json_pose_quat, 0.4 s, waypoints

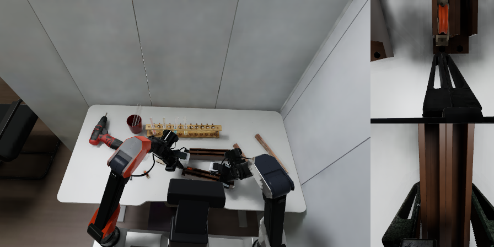R 277 -130 30, 8 49 -87, 99 -16 0, 42. L 316 42 43, -8 -57 -82, -99 16 -1, 0. Camera -92 4 1042, 56 3 -83, 8 -100 1
{"right": {"position": [0.277, -0.130, 0.030], "rotation": [0.168, -0.736, -0.627, -0.196], "gripper": 0.042}, "left": {"position": [0.316, 0.042, 0.043], "rotation": [0.228, 0.617, -0.726, 0.200], "gripper": 0.000}}

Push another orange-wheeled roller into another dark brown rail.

{"right": {"position": [0.277, -0.129, 0.030], "rotation": [0.167, -0.735, -0.628, -0.197], "gripper": 0.000}, "left": {"position": [0.318, 0.047, 0.044], "rotation": [0.228, 0.617, -0.725, 0.202]}}
